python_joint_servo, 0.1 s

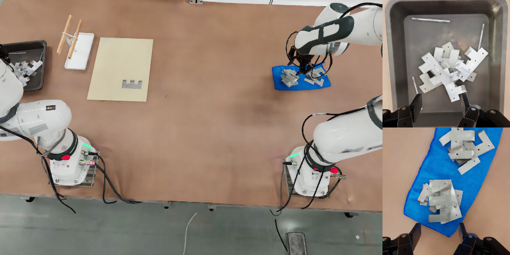R joints 8 0 -4 -149 4 149 60, 435 -488 108, -1 4 -100, -87 -50 -1, 62. L joints 14 13 31 -129 -16 141 47, 384 913 130, 5 -3 -100, 19 -98 4, 63. Camera -285 1 1067, 37 0 -93, 4 -100 2
right.servo_j([0.144, -0.006, -0.073, -2.600, 0.074, 2.608, 1.051])
right.gripper.move(0.062)
left.servo_j([0.247, 0.227, 0.544, -2.244, -0.282, 2.460, 0.822])
left.gripper.move(0.063)

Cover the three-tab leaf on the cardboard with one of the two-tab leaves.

right.servo_j([0.141, 0.082, -0.065, -2.600, 0.253, 2.691, 0.895])
right.gripper.move(0.063)
left.servo_j([0.286, 0.338, 0.532, -2.157, -0.418, 2.465, 0.706])
